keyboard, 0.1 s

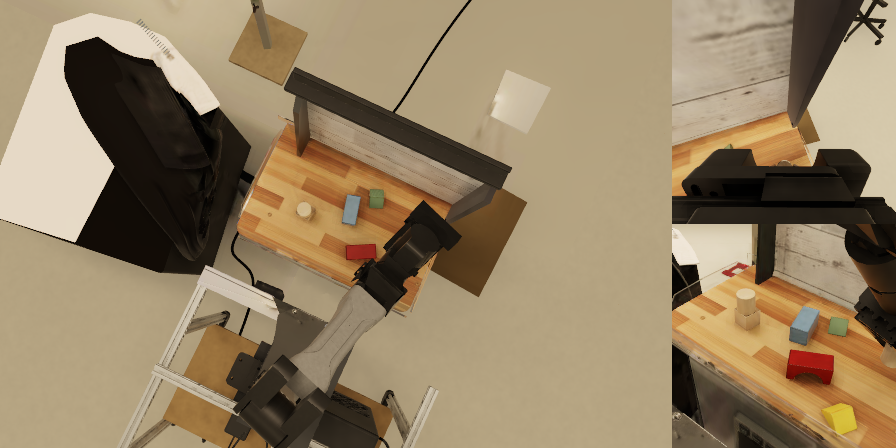R 152 1193 79, 46 75 48, 72 0 -69, 25. Camera 1251, 0 100 10, 100 0 0

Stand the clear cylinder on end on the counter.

> f7 x25
